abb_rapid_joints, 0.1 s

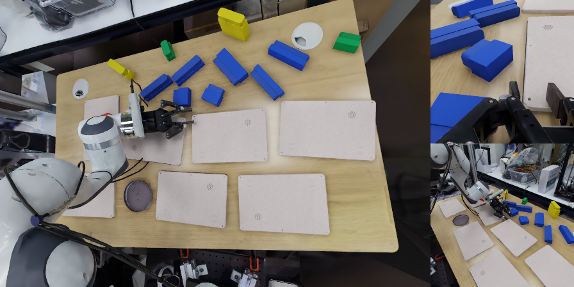R joints 29 50 2 -94 -65 100 -28, 613 101 31, 24 -88 -40, -97 -21 -11, 37. Camera 459 -199 700, 9 28 -95, 7 -96 -28
MoveAbsJ [28.8,49.8,1.9,-93.5,-65.1,100.2,-28.5], vmax, fine, tool0;
g_MoveTo 36.8;

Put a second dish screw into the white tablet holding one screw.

MoveAbsJ [27.4,44.5,3.3,-97.5,-63.3,101.9,-29.5], vmax, fine, tool0;
g_MoveTo 36.6;
